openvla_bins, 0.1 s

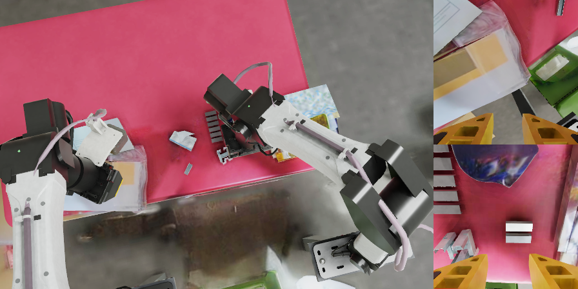R 63 -1 934, -2 21 98, 97 -24 7, 32. L -208 67 819, 21 19 96, 89 36 -27, 21. Camera 959, 0 -19 -98

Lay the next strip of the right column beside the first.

128 128 128 127 128 129 85 128 128 128 127 128 128 60
